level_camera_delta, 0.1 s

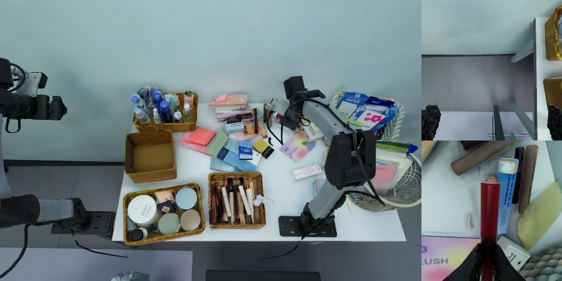R 328 860 538, 16 94 30, 50 -34 80, 13. L -478 647 436, 1 88 48, 100 -1 -2, 94. Camera 950, 1 89 46, 100 -2 0

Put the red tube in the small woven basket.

R497499498500500501494 L500500500
